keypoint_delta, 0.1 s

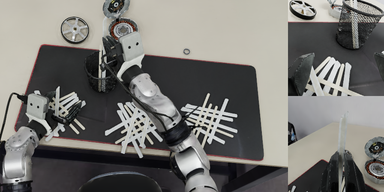R -50 654 445, -55 1 83, 83 13 55, 7. L -162 797 350, 50 26 83, 86 -22 -45, 82. Camera 861, 5 91 42, 100 -6 0

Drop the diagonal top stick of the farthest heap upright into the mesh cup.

R491536497503499501495497496
